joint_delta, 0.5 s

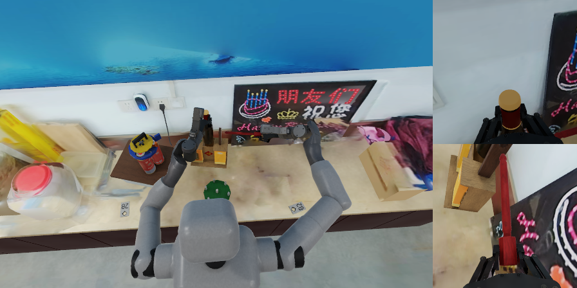R joints 81 55 -79 -60 32 -10 59, 607 -256 276, 44 66 -61, 86 -11 50, 24. L joints -53 12 35 -95 -56 49 38, 644 18 403, 93 -30 -21, -30 -95 0, 26. Camera -85 -13 1249, 55 -1 -83, -5 -100 -2

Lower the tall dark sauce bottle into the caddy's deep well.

R500500500500500500500476 L517509511498510481490474
